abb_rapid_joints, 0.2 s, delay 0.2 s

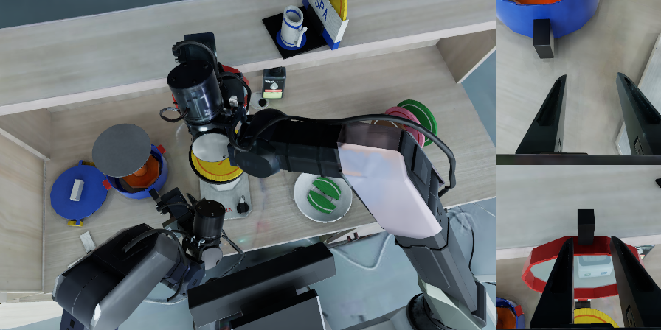R joints 49 123 -110 -5 -61 8, 497 -50 336, 92 -21 -34, -22 -98 0, 28. L joints -49 135 -50 -53 56 -32, 371 91 48, 82 19 -54, 24 -97 3, 39. Camera 140 0 792, 34 -12 -93, -32 -95 0
T_ROB_R: MoveAbsJ [48.9,123.3,-110.5,-5.4,-61.4,7.6], vmax, fine, tool0;
T_ROB_R: g_MoveTo 27.8;
T_ROB_L: MoveAbsJ [-48.8,134.5,-49.6,-53.3,55.7,-32.4], vmax, fine, tool0;
T_ROB_L: g_MoveTo 38.9;

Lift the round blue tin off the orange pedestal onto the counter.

T_ROB_R: MoveAbsJ [49.1,123.3,-110.5,-5.4,-61.5,7.5], vmax, fine, tool0;
T_ROB_R: g_MoveTo 28.0;
T_ROB_L: MoveAbsJ [-45.9,134.3,-48.4,-54.5,55.0,-31.6], vmax, fine, tool0;
T_ROB_L: g_MoveTo 38.2;
